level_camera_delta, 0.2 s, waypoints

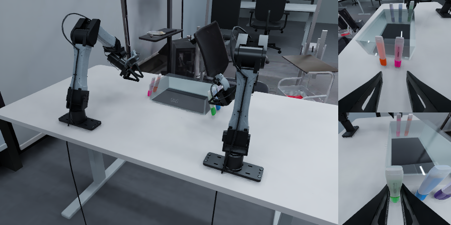R 196 536 1070, -73 54 42, 51 2 86, 24. L -164 518 1317, 80 55 -25, -33 4 -94, 51. Camera 616, 0 49 87, 100 1 0

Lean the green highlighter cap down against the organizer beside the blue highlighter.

R502507507500499498487 L500500500500500500501
